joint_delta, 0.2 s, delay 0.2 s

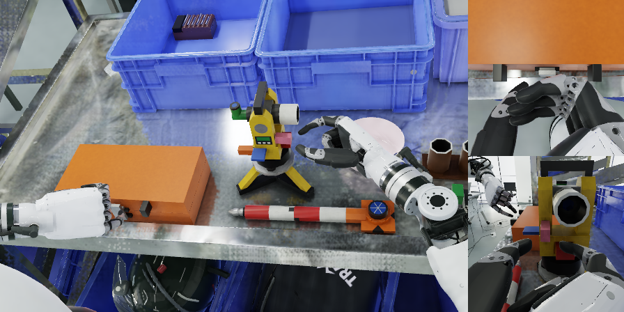R joints -32 -32 24 -87 -39 19 16, 564 -117 132, 9 100 0, 100 -9 -1, 28, tips 14 100 191, 12 157 200, -3 112 149, -21 118 147, -39 122 154. L joints -62 68 -66 -99 -82 -38 28, 474 229 73, 40 -4 -91, -11 -99 -1, 42, tips 74 102 182, 67 169 187, 66 116 142, 83 113 134, 100 129 128. Camera 3 -176 721, 66 21 -72, 10 -98 -19

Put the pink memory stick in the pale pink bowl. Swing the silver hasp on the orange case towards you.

R487527514486510522469497t500500500 L505464488547470513519497
